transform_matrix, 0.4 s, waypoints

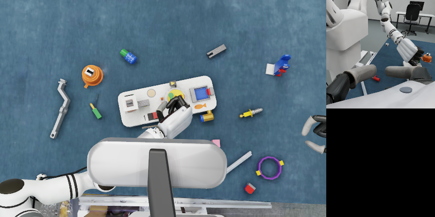R 258 -306 289, -26 96 -10, 96 27 6, 12, tips 0 97 119, -16 110 148, -14 79 81, -30 80 71, -46 83 61. L 374 21 115, 63 16 -76, 26 -97 0, 18, tips -1 93 120, 21 112 145, 18 80 82, 34 81 71, 54 79 71. Camera 199 41 1120, 15 0 -99, 1 -100 0
right matrix: -0.086 0.961 -0.261 0.258 0.083 0.268 0.960 -0.306 0.993 0.061 -0.103 0.289; gripper: 0.012; thumb: 0.000 0.097 0.119; index: -0.016 0.110 0.148; middle: -0.014 0.079 0.081; ring: -0.030 0.080 0.071; little: -0.046 0.083 0.061
left matrix: 0.730 0.256 0.633 0.374 0.197 -0.967 0.164 0.021 0.654 0.004 -0.756 0.115; gripper: 0.018; thumb: -0.001 0.093 0.120; index: 0.021 0.112 0.145; middle: 0.018 0.080 0.082; ring: 0.034 0.081 0.071; little: 0.054 0.079 0.071

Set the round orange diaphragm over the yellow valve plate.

right matrix: -0.087 0.961 -0.262 0.258 0.082 0.269 0.960 -0.305 0.993 0.062 -0.102 0.289; gripper: 0.017
left matrix: 0.752 0.443 0.489 0.392 0.449 -0.886 0.112 0.067 0.483 0.135 -0.865 0.159; gripper: 0.025
